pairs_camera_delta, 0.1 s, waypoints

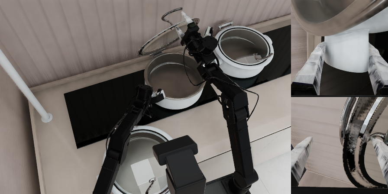R 149 -316 1006, -44 -87 22, -13 30 95, 89. L 3 -23 1236, 13 -39 91, 32 89 34, 55. Camera 1120, 0 -54 -84

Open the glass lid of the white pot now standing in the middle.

R: position x=+0 y=-9 z=-15 rotation rx=+3.5 ry=-1.3 rz=+1.3 grip=+11 | L: position x=-4 y=+3 z=+4 rotation rx=-0.8 ry=-0.7 rz=-0.2 grip=-42
